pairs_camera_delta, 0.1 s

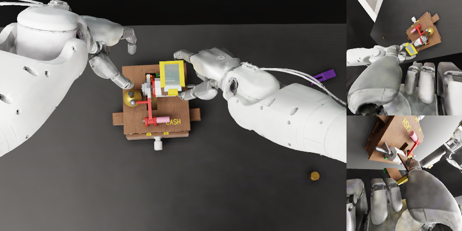R 21 -85 924, -50 21 84, 5 97 -22, 60, tips -56 -58 198, -53 -129 198, -23 -75 100, -5 -78 94, 15 -85 83. L -92 -89 745, 23 50 84, -1 -86 51, 68, tips -51 60 199, -50 140 199, -17 77 102, 2 78 96, 21 80 84. Camera 1026, 0 -23 -97

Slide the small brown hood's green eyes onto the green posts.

R: position x=-1 y=+1 z=+3 rotation rx=-0.1 ry=-0.1 rz=-0.2 grip=-44 | L: position x=+0 y=+0 z=+0 grip=+2 thumb thumb_x=+0 thumb_y=+0 thumb_z=+0 index index_x=+0 index_y=+0 index_z=+0 middle middle_x=+0 middle_y=+0 middle_z=+0 little little_x=+0 little_y=+0 little_z=+0
